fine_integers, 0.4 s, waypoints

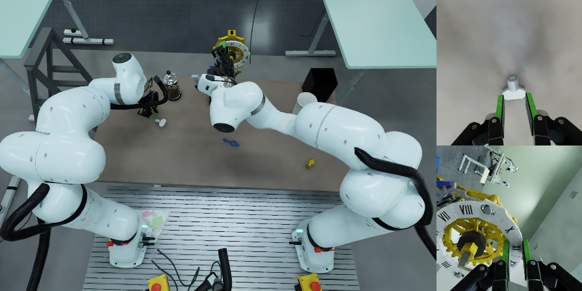R 587 18 395, 100 2 1, -2 50 87, 20. L 497 336 71, -3 -12 -99, 93 -37 1, 33. Camera -143 27 1050, 44 0 -90, 3 -100 1
58706,1828,39525,7927,14144,8368,2014,49718,33563,7054,25349,17141,-1373,3306

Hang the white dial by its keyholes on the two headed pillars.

58775,1831,38701,7945,14113,8350,0,49708,33547,7044,25337,17142,-1381,3358
